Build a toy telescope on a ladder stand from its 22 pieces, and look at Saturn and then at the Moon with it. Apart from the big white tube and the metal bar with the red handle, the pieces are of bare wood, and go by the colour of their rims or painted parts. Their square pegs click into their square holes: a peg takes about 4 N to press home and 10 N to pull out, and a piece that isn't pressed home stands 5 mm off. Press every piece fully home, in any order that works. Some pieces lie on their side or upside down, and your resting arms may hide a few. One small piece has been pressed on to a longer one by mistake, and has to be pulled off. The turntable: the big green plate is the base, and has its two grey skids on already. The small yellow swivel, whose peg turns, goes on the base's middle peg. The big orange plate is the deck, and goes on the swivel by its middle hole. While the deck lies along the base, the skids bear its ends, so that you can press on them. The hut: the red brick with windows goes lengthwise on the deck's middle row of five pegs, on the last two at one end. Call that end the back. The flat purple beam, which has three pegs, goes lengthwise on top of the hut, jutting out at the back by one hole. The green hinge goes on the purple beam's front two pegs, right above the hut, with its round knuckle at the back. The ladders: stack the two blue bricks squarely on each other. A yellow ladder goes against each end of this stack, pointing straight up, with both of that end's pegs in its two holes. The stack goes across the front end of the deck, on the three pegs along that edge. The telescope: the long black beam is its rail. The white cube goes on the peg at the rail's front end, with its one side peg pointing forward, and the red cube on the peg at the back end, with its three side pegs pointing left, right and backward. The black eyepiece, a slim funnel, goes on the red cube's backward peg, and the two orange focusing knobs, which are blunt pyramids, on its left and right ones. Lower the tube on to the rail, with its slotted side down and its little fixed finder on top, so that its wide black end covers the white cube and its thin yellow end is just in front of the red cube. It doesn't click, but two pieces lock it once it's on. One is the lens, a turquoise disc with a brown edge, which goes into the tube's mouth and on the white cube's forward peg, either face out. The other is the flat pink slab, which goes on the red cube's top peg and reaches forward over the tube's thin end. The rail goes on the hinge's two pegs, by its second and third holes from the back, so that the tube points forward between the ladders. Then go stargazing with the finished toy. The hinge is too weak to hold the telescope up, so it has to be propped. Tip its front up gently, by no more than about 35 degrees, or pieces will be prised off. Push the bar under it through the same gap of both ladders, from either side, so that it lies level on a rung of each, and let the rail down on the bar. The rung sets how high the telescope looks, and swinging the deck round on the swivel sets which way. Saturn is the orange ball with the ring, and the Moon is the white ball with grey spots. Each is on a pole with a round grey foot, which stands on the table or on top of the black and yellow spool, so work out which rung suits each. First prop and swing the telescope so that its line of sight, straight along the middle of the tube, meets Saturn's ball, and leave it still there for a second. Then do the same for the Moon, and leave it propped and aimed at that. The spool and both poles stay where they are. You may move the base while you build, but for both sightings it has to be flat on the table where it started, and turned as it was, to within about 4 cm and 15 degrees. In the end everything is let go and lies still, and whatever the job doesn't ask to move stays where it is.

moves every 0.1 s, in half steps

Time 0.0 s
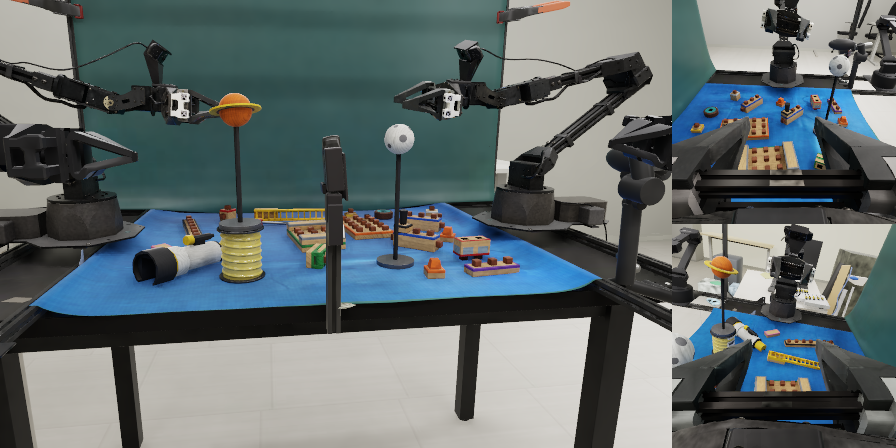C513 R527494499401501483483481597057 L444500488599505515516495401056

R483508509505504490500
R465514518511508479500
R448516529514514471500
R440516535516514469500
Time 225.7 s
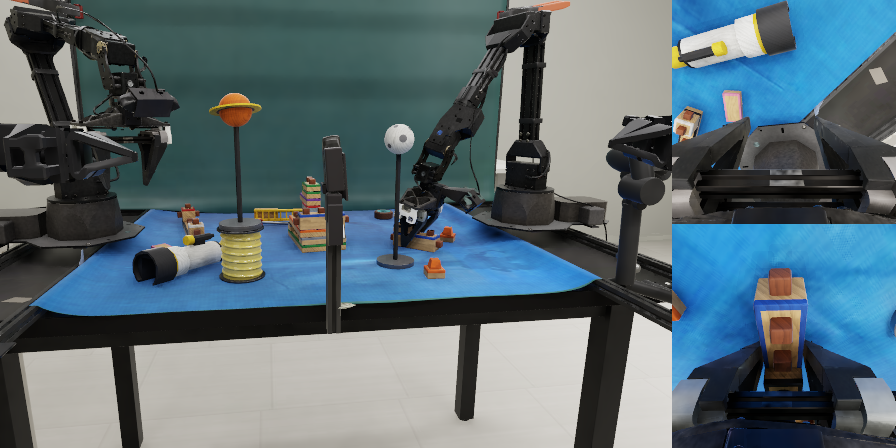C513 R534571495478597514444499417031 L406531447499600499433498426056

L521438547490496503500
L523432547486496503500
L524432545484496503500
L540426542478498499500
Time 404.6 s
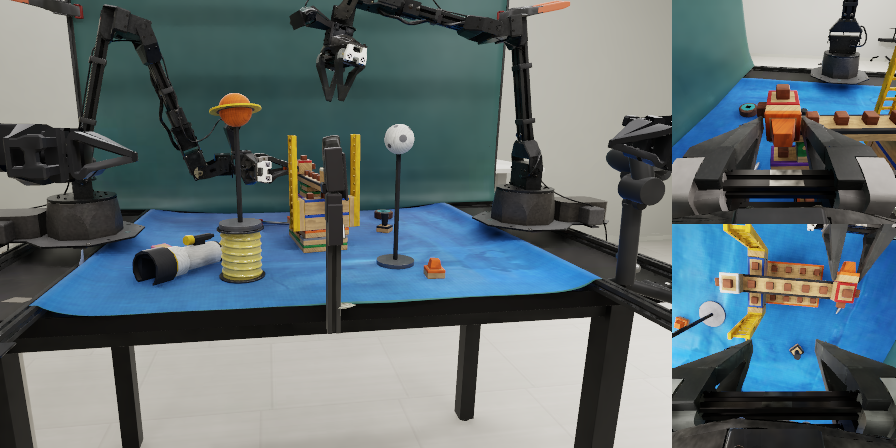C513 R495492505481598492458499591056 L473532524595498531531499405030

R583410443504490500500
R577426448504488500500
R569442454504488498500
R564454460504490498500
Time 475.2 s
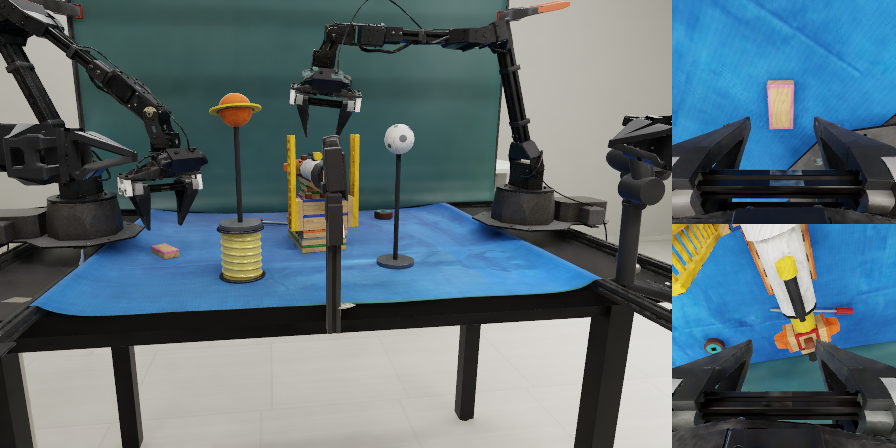C513 R486515512489597521401490494056 L410557473501600499427500431055

R484508465509466488500
R489502473506476492500
R493502478504482494500
R495502486504484496500
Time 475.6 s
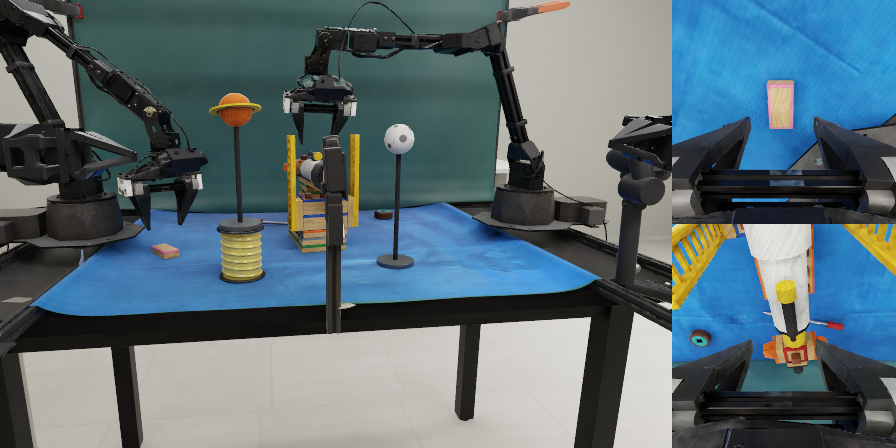C513 R484518508491597524402496480056 L410557473500600499427500431055

R497504486504486496500
R495504484504486496500
R495502484502486496500
R497502486502488496500
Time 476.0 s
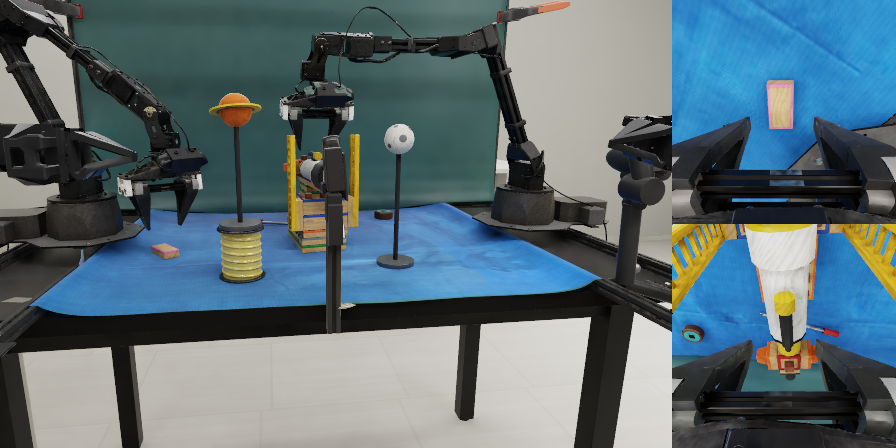C513 R483521507493597525404500473056 L410557473500600499427500431055

R499498488502492498500
R501494490
R501488490
R502488492
R502490492
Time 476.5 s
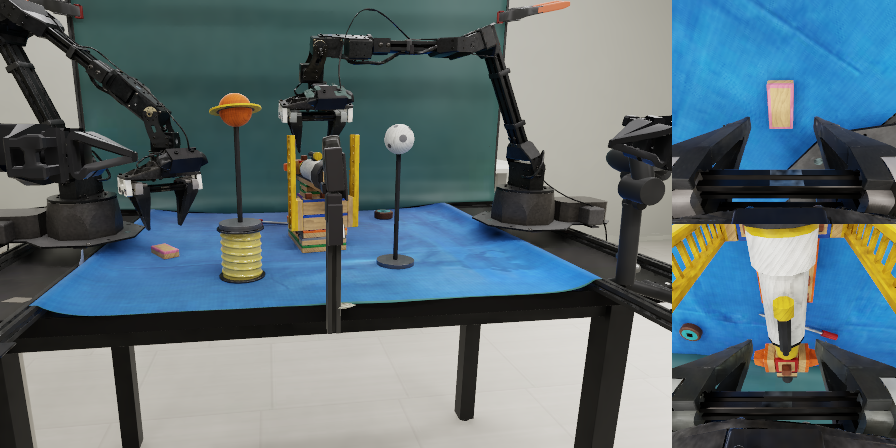C513 R483522506493596525404501471056 L410557473500600499427500431055

R500490492
R500490496
R500492500
R500494500
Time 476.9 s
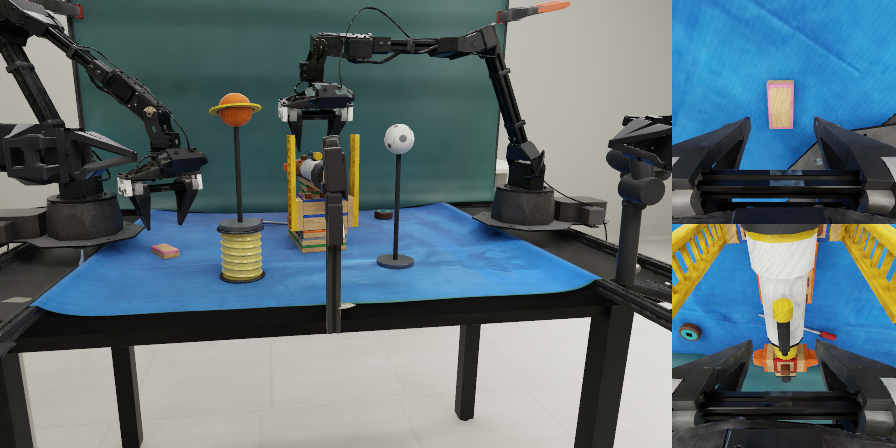C513 R483521505493596525405501470056 L410557473500600499427500431055

R502496500
hold
R500494500
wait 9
R498522504498498502500 L502524500
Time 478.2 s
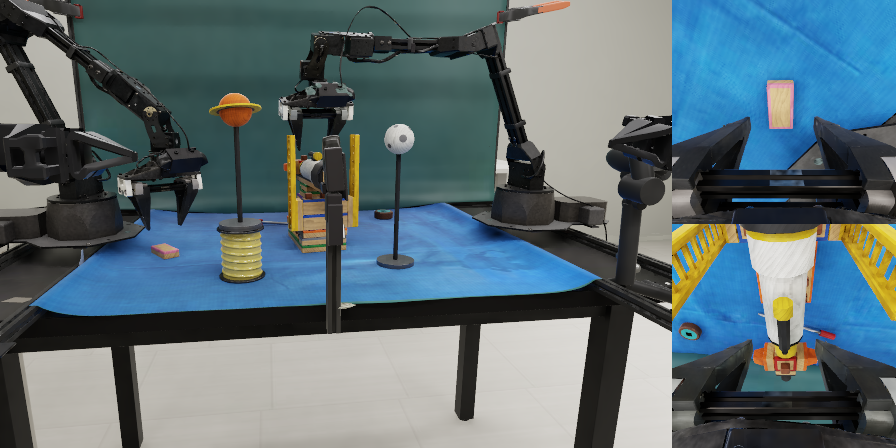C513 R482521505492596525405500470056 L411557473500600499427500431055

R496538506 L504540500
R500540508498498502500 L502540500
R501540512 L500536502
R501534514 L498534500
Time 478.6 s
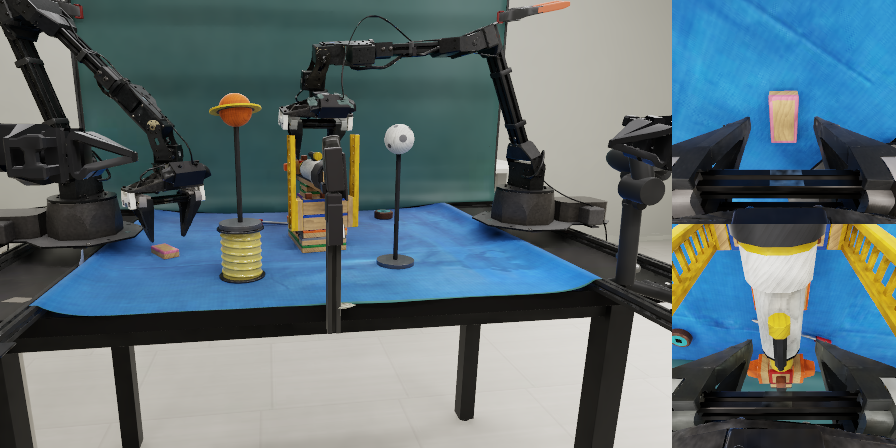C513 R482526505490596524406498467056 L412563473501600499427500431055

R501532516 L496532500
R501528516 L496522502
R501524518 L496518502
R503526518 L494518502
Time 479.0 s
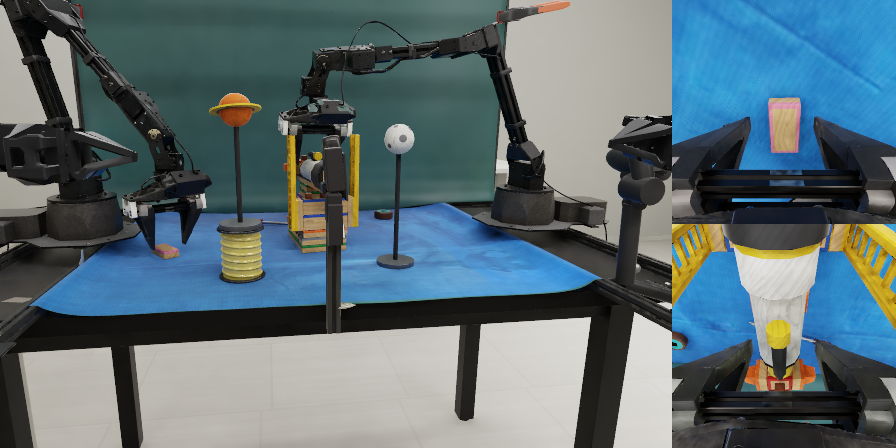C513 R481529506489596524406497467056 L412567473501600499427500431055

R503528516 L494520500
R501530516 L496520500
R501532516 L494520502
R503528516500504494500 L494512502
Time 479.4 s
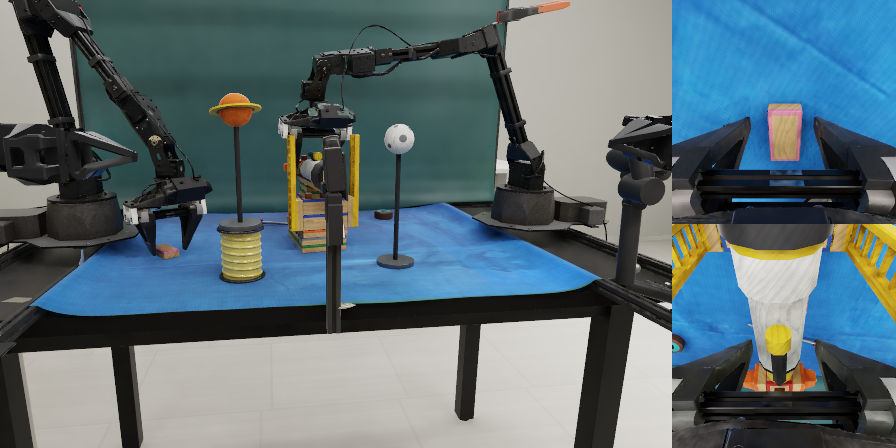C513 R481531506488596524406496467056 L412570473501600499427500431055

R503524514500504494500 L494506502
R503524512500504494500 L494504500
R503524510500502494500 L494504500
R503522510500502494500 L494504502
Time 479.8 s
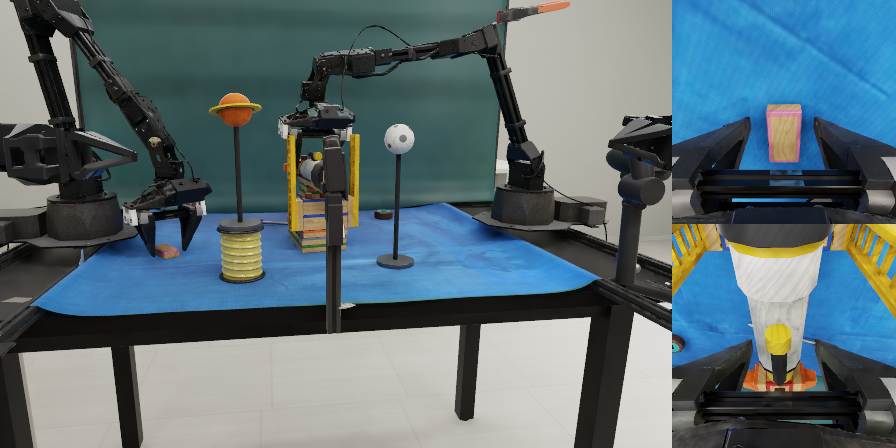C513 R481531507488596524406497467056 L411570473501600499427500431055

R505524512500504494500 L496502500
R503518510
R502510506
R502506500
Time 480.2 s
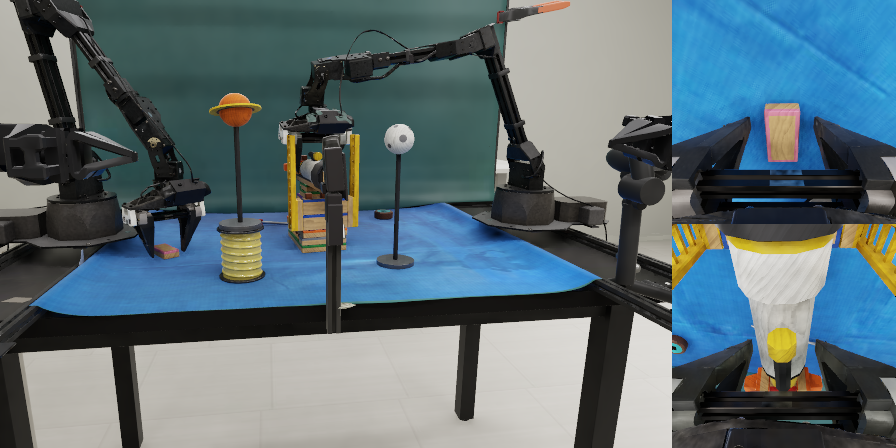C513 R482533508491597524405499468056 L411571474500600499427500431055

hold
hold
hold
hold
R500500500500500500476 L500500500502498500465
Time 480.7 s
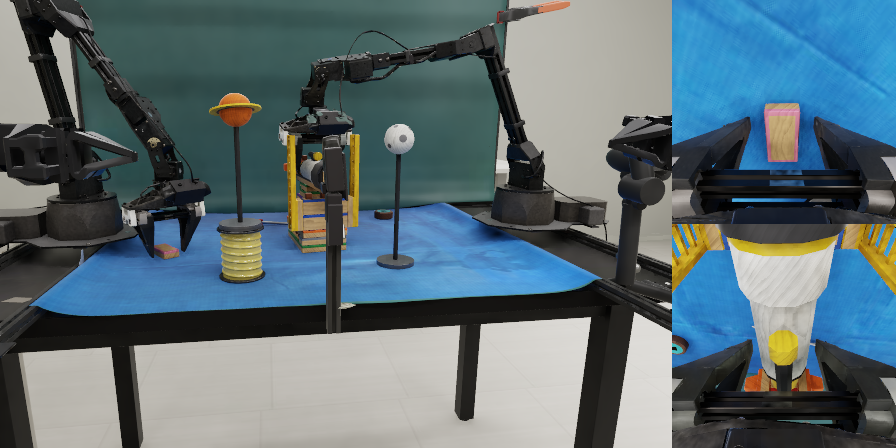C513 R482534508491597524405499468051 L411571474500600499428500431049

R498500500500500500476 L500500500502500500465
R498500500500500500487 L502500500500500498477
R500500500500500500490 L502500498500500498490
R500498500500500500490 L500500500500500500490
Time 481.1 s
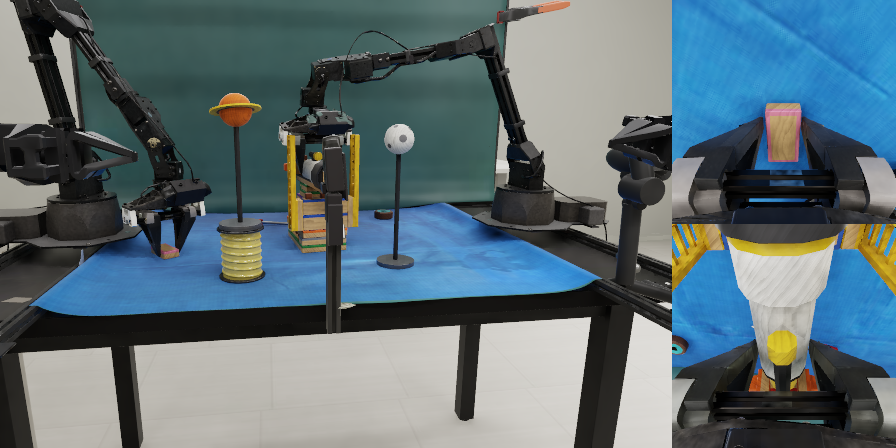C513 R482534508491597524405499468043 L411571474501600500428500431030

R500500500500500500490 L500500500500500500490
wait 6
L500486500
L500470500
L508452504500496498490
L514442507500492496490
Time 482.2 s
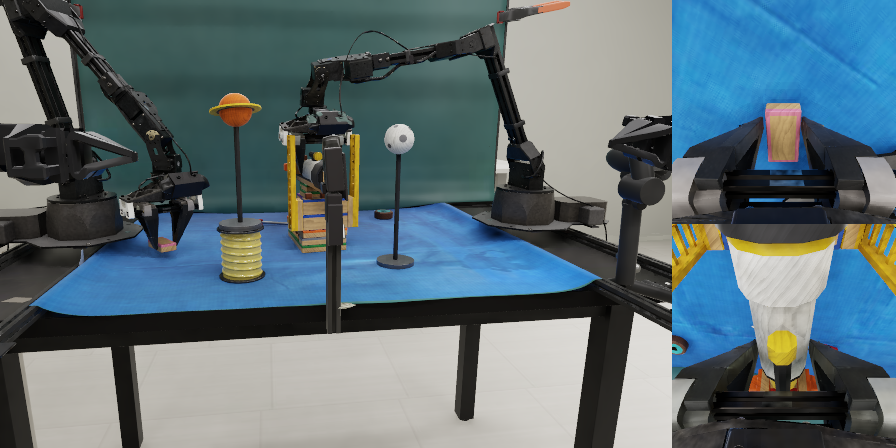C513 R482534508491597524405499468043 L410566474499600500428499430030

L525442523500478496490
L532446538500464498490
L535450550500454498490
L533452554500454498490
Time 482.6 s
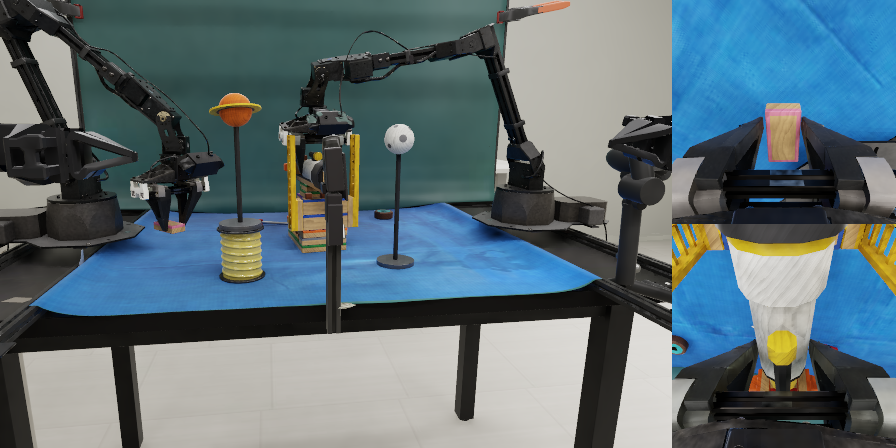C513 R482534508491597524405499468043 L414558479499600500443499418030

L531452558500456496490
L527452558500454496490
L523452559500454496490
L521452561500454496490
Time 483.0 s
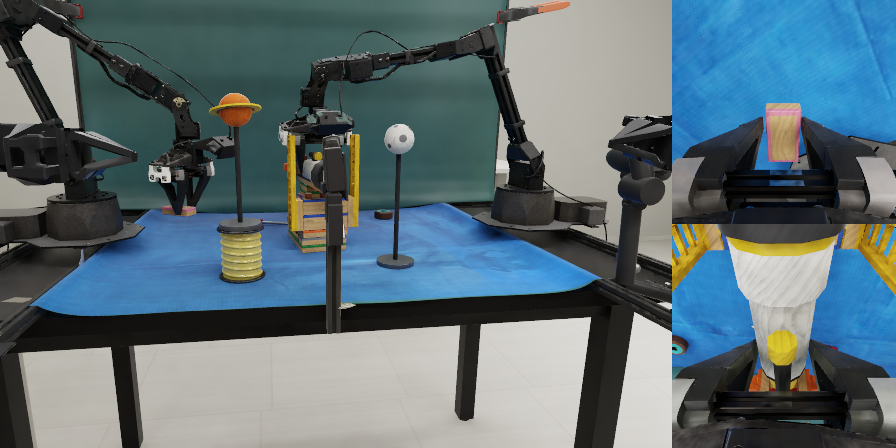C513 R482534508491597524405499468043 L417551488499600499467499406030

L514452565502454496490
L512452565502454496490
L510452565500456496490
L508450567502456496490
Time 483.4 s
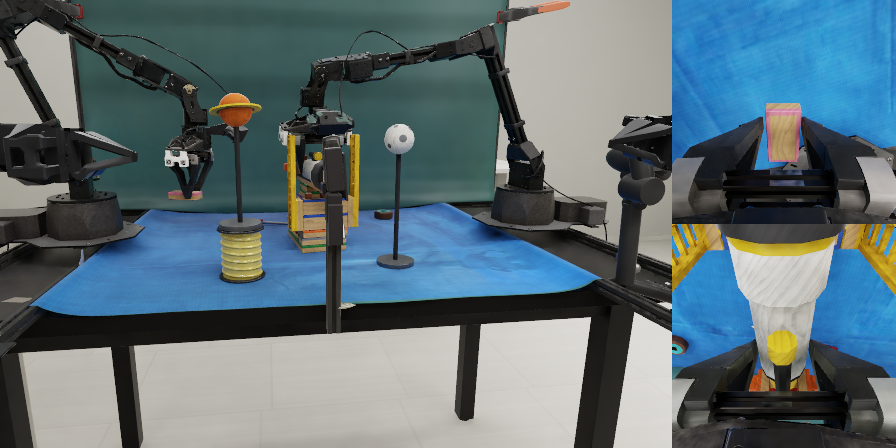C513 R482534508491597524405499468043 L418545498499600499493499400030

L507452562502454498490
L509454561500454498490
L509454561500456498490
L509454559500454498490
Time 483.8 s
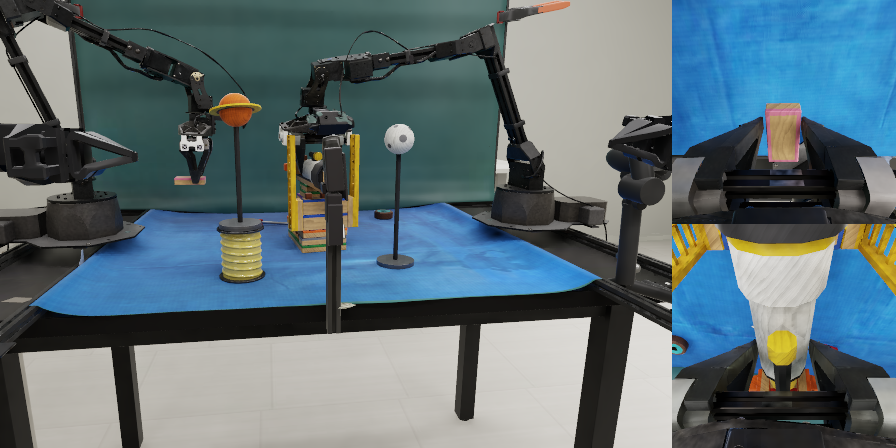C513 R482534508491597524405499468043 L419538508499600499520499402030

L511454557502454498490
L515454555502456498490
L519454553502456498490
L521454551502456498490
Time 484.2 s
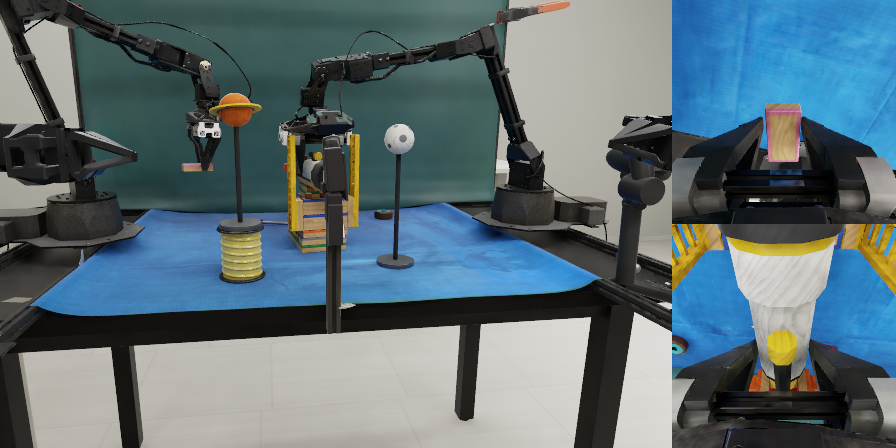C513 R482534508491597524405499468043 L421531515499600499546499411031

L525454549502456498490
L527456550502456498490
L531456548502456498490
L535458546502456496490
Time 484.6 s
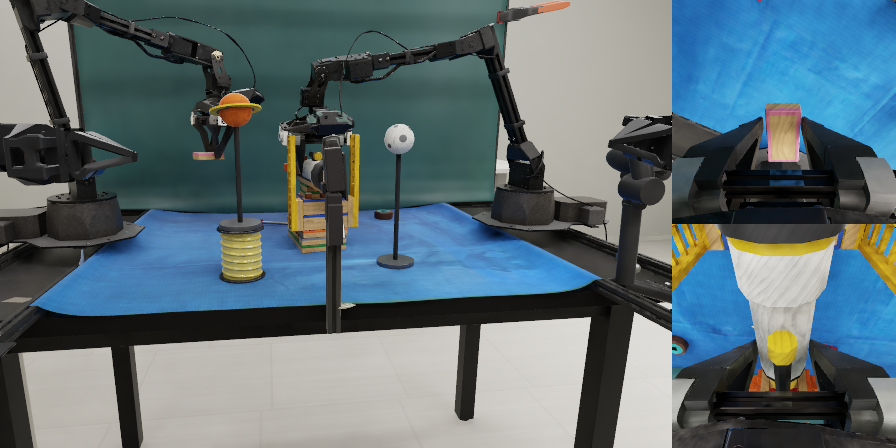C513 R482534508491597524405499468043 L426526522498600498568500427031

L542460542502456496490
L548460541502456498490
L552462535502456498490
L560462529504458498490
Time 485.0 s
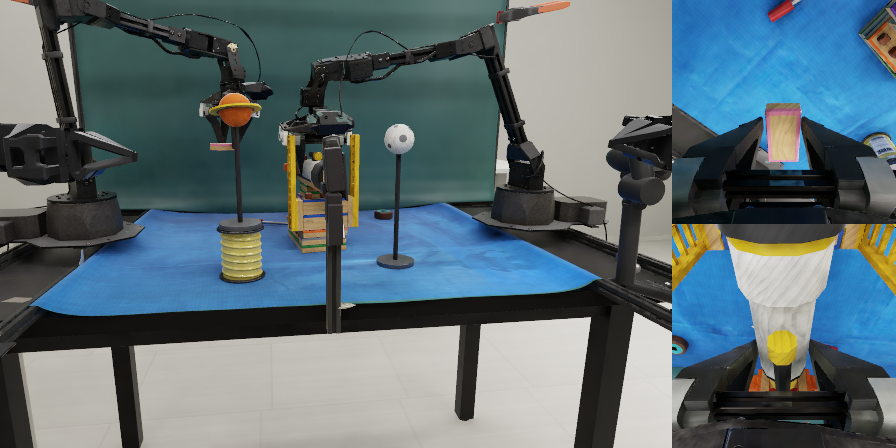C513 R482534508491597524405499468043 L434521528498600497586500449031

L569468522504458498490
L575470514504460498490
L576472510504460496490
L580474506504460496490
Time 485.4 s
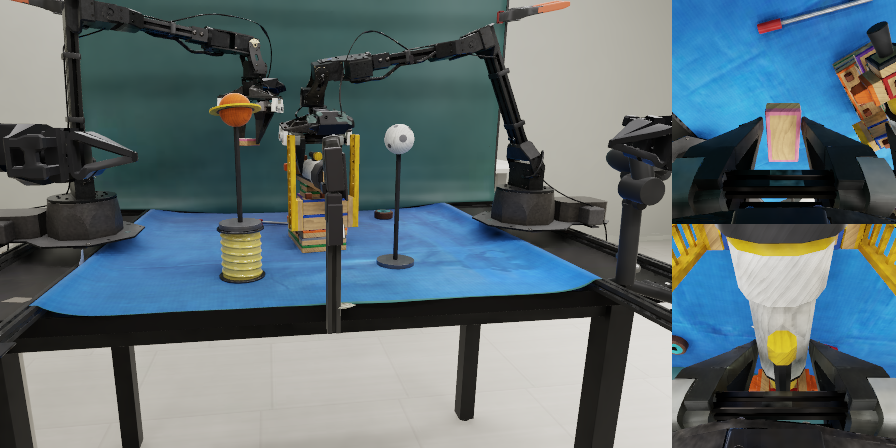C513 R482534508491597524405499468043 L447519529498600497597501474031

L580478502504460496490
L580480498504460496490
L580482494504460496490
L576484494504460496490
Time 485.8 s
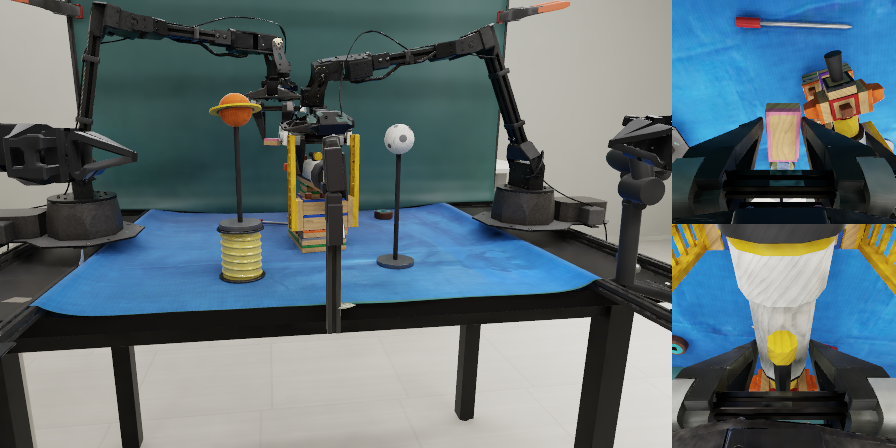C513 R482534508491597524405499468043 L461519528498600497600502501031

L550482497504476496490
L544486496502478496490
L542488496502476496490
L544490492502476496490
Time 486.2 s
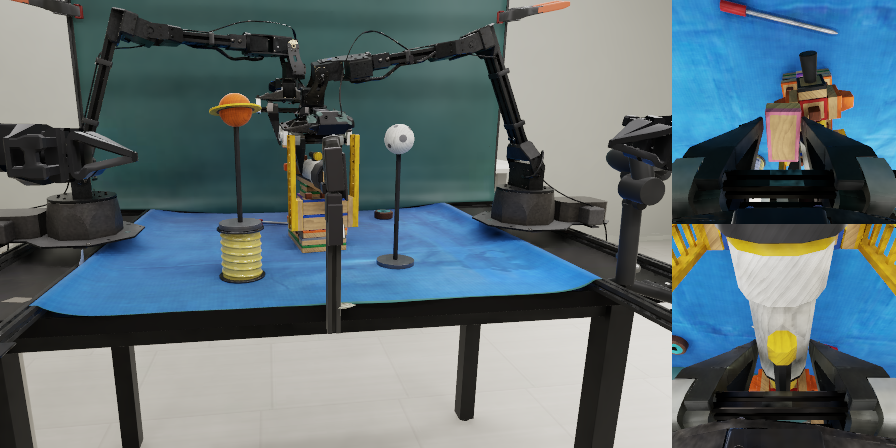C513 R482534508491597524405499468043 L469520527497600497599503516031

L532486494504484496490
L524488495504488496490
L520490499504488496490
L518490501504490496490
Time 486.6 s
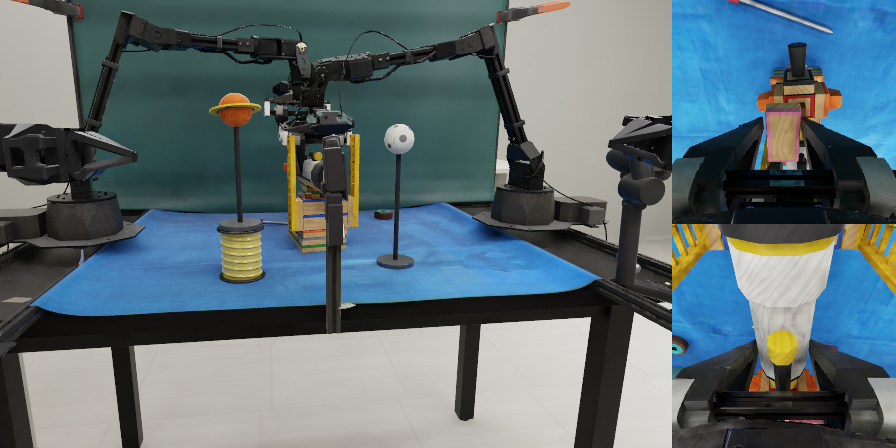C513 R482534508491597524405499468043 L473522525497600497597504524030

L518490501504490496490
L516488501504492494490
L516488501504492494490
L516486501504492494490
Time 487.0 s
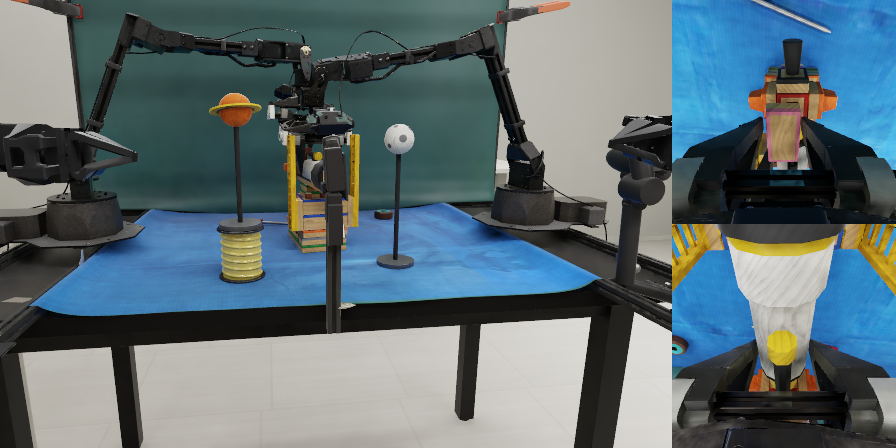C513 R482534508491597524405499468043 L475524524497600497595504529031

L514486503504494494490
L510480503504496494490
L508480502504498496490
L506480504
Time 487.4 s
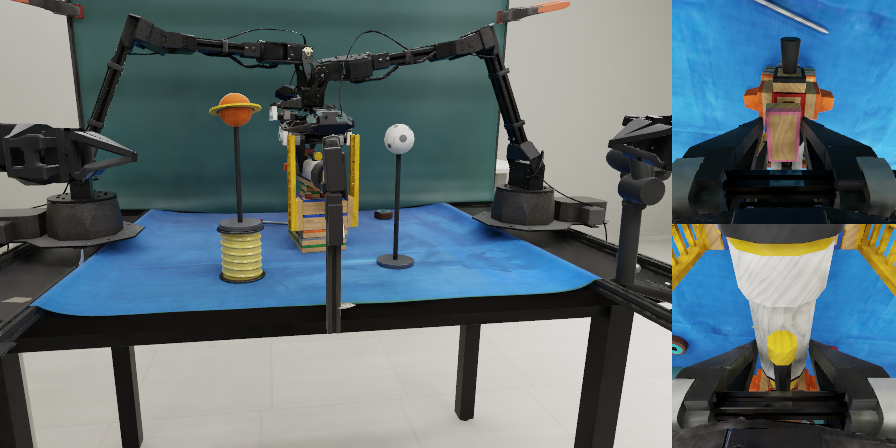C513 R482534508491597524405499468043 L476524524497600497595504532031

L504480502
L504480502
L504480504
L502482504
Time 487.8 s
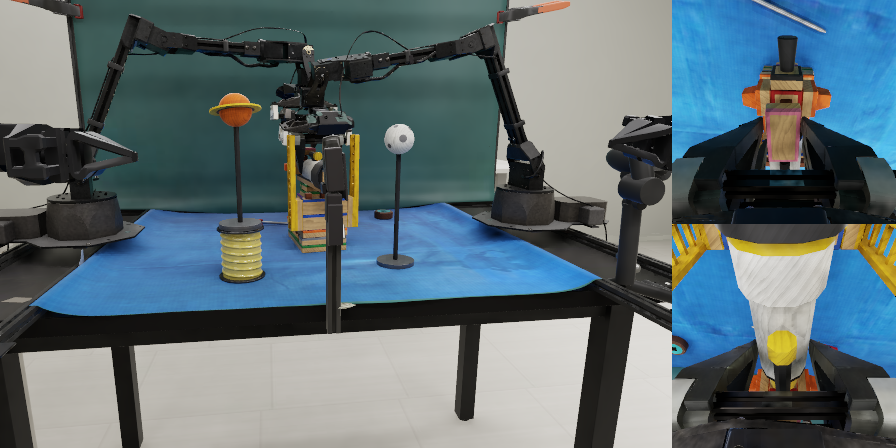C513 R482534508491597524405499468043 L477523524498600498595503531031

L500486504
L498488504
L500490502
L500492502
L498492502
L498492502
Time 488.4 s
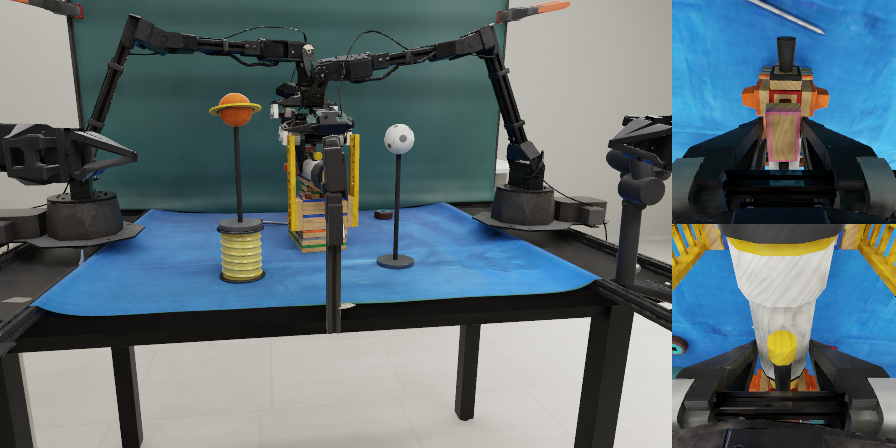C513 R482534508491597524405499468043 L477522524498600498595502531031

L498494500
L498496500
hold
hold
